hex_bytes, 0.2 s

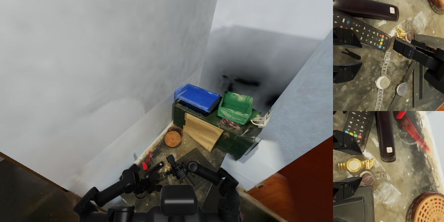R 54 1175 456, -23 90 36, 84 0 54, 55. L -40 1182 342, 41 87 29, 58 0 -82, 35. Camera 1200, 1 71 70, 100 -1 0

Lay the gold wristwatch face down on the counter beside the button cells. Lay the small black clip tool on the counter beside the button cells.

7F87F28088098067EBDE37FB7FF8067F27E17F8FFF
